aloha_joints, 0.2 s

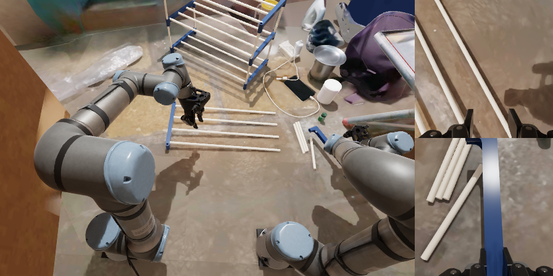R joints -122 -102 -125 -31 107 -56, 403 -627 73, 33 13 -93, 42 -91 2, 20. L joints -97 -100 -101 -77 73 113, 470 30 182, -18 -28 -94, -87 49 2, 42. Camera -118 -30 1004, 53 2 -85, 5 -100 1
[-1.700, -1.749, -1.764, -1.345, 1.270, 1.969, 0.48, -2.137, -1.781, -2.174, -0.536, 1.860, -0.979, 0.23]

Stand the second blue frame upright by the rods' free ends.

[-1.740, -1.761, -1.822, -1.209, 1.059, 1.491, 0.48, -2.107, -1.815, -2.045, -0.731, 1.947, -1.494, 0.00]
